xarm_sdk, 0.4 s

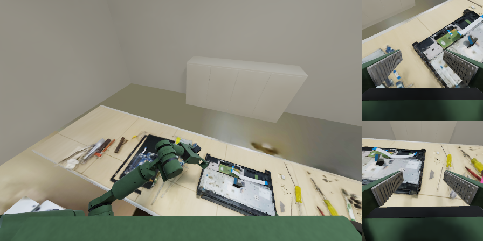R 221 -433 87, 79 -20 -57, -25 -97 0, 85. L 497 -114 107, 34 -54 -77, -84 -54 0, 85. Base. Camera 111 2 734, 75 1 -66, 0 -100 -1
right.set_servo_cartesian([221.3, -433.1, 86.9, 179.9, -54.9, -14.3])
right.set_gripper_position(850)
left.set_servo_cartesian([496.9, -113.6, 107.2, 179.9, -39.9, -57.3])
left.set_gripper_position(850)
base.move(0.0, 0.0, 0.0)

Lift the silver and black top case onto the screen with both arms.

right.set_servo_cartesian([221.4, -433.0, 82.4, 180.0, -54.9, -14.5])
left.set_servo_cartesian([496.8, -113.6, 103.5, 179.9, -39.9, -57.3])
